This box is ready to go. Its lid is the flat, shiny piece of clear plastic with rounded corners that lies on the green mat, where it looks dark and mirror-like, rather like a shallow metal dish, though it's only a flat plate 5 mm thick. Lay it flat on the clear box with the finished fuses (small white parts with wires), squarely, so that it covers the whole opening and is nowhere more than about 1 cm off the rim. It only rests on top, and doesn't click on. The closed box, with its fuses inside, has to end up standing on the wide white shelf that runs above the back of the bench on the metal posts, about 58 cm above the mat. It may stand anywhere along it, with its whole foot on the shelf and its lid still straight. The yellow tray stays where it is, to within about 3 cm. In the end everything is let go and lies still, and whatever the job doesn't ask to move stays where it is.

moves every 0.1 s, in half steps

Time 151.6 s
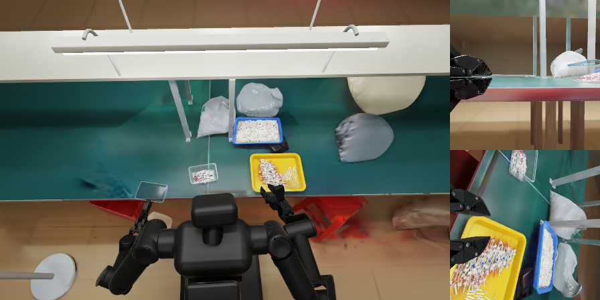C562 R559813357471559575593499537036e586766225 L388849352517501599499600499005e392779243

R464510528502494501500 L543468512503494499496
R464512528502494501500 L554468516501494498496
R461514531502492501500 L564462518501494498496
R473510523 L541472511
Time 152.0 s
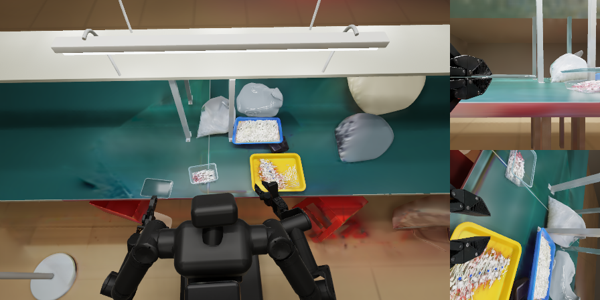C562 R552815362467558574592500540036e589771232 L397844355513501599499600499005e397778237

R473508523502496501500 L543472512503496499496
R467510527502494501500 L551470517502494501496
R461514531502492501500e517520546 L566464519501494498496
R473508523e514512534 L544476510
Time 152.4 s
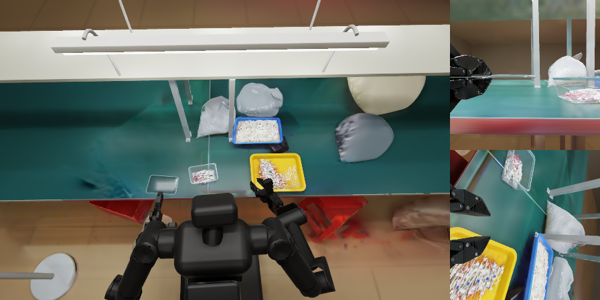C562 R546818367465557574590500544036e591775239 L407838359509501600499600499005e402779232

R471508522502496501500 L545476511503496499496
R465512526502494501500 L554476516500492500496
R461514531500492500500 L570470519502492496496
R475508522 L545478512
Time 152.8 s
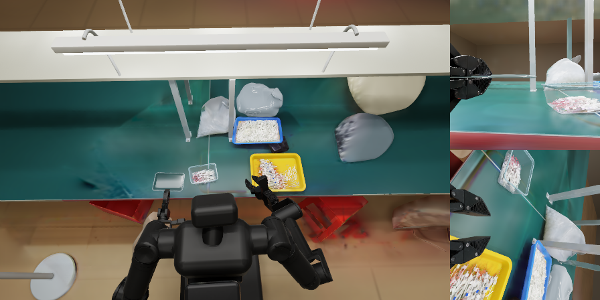C562 R539820373461557572588500547036e591779247 L419833362505500600499600500005e410781230

R475506524502496501500 L547490511501496498496
R467512527502494501500 L557494515500494500496
R461514531502494501500 L575492517503494497496
R473508523 L548492514503494499496
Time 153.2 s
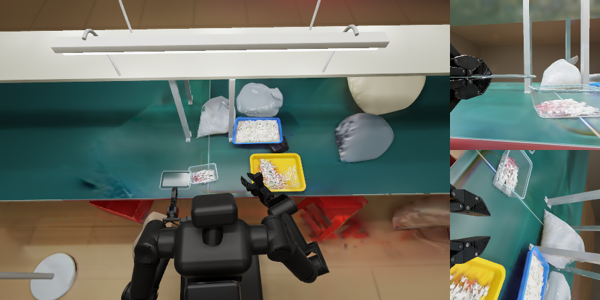C562 R533822377459556572586500550036e591783253 L428832364501500600499600500005e417784230

R473508523502496501500 L548496514501494498496e513514516
R467512527502494501500 L558496516501494498496e515518521
R461512531502492501500 L582496517501496498496
R471506522 L554498512
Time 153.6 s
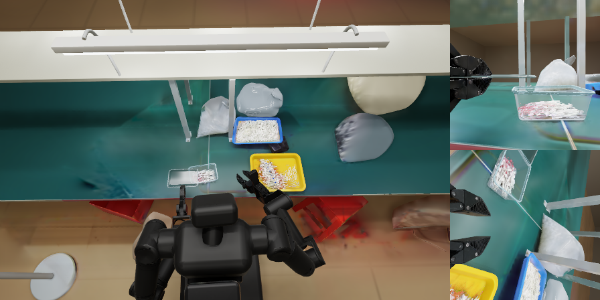C562 R527825382455555570584499554036e589786261 L441832367497500600499600500005e424788234

R471506522502496501500 L551500513501494498496e516518524
R465512526502494501500 L557500515500492500496e520522535
R458512532501492503500 L584498518501496498496
R473506523 L555498513
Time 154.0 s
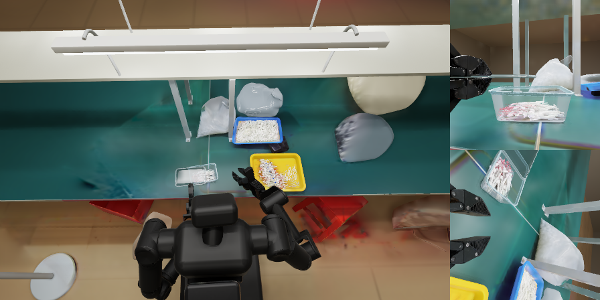C562 R520827387452555569582500557036e587788267 L453832370492500600499600500005e430792239

R475506522502496501500 L549500512501496498496e519518532
R471510522 L549500512500494500496e518520540
R470508520502496501500 L563496516501496498496
R477504518 L549498512
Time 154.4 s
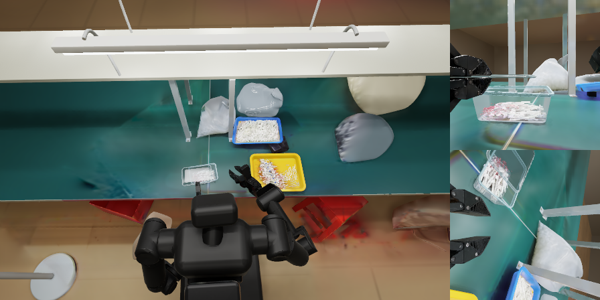C562 R515828391451554568581499559036e585790272 L462832372488500599499600500005e435795245

R483506515500496500500 L535498509e511512531
R485504511 L526500506500496500496e499514534
R490502509 L525498508
R491502507 L524496506
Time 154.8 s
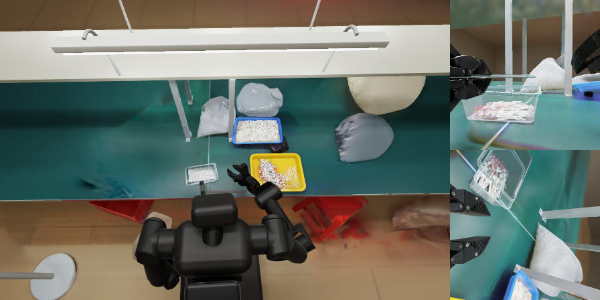C562 R513829393450554568580499560036e583791275 L467832373486501599500600499005e437797250

R493504506500498500500 L516498504
R494502504 L512498503e489510530
R496502505 L511496505502498501496e483510536
R497502503 L515492506
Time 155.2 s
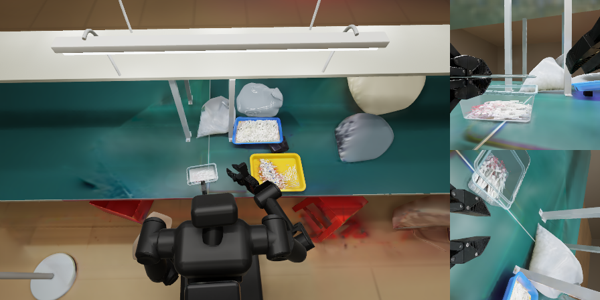C562 R512830394449554567579499561036e583791276 L470832374485501599499600499005e436798254

R495502502 L516494504
R494500504 L510500502
R497500503 L506498502e494504519
Le490504518
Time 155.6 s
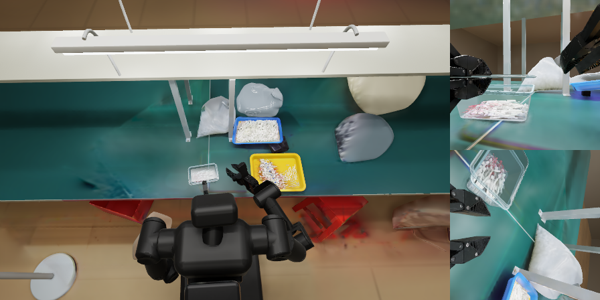C562 R511830395449554567579499561036e583791277 L471833374485501599499600499005e436798256

L503494503
L502496501
hold
hold
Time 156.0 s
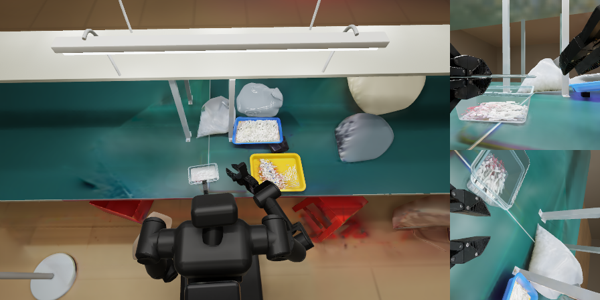C562 R511830395449554567579499561036e583791277 L471832374485500599499600500005e436799256

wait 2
L500510500
L498518499
L497520501
L497512501e491504522
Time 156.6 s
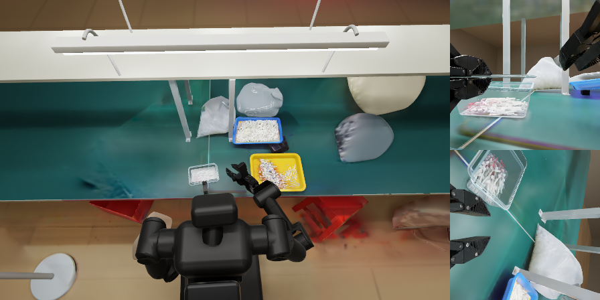C562 R511830395449554567579499561036e583791277 L471835374485500599500600500005e436799257

L499510502e486506527
L503506503
L501508503
L497512501
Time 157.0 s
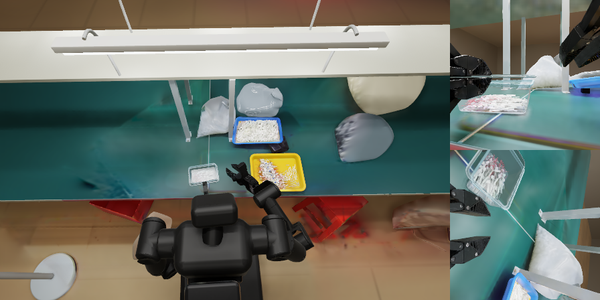C562 R511830395449554567579499561036e583791277 L471837374485500599500600500005e434799260

L497510501
L497510501e491504522
L499506502e487504525
L500500504
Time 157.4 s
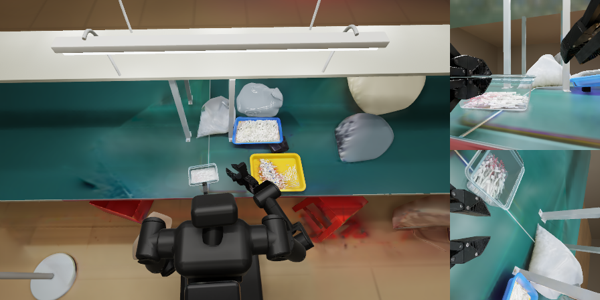C562 R511830395449554567579499561036e583791277 L471838374485500599499600500005e433800262

hold
hold
hold
L500500500500498500531
L500500500500498500531
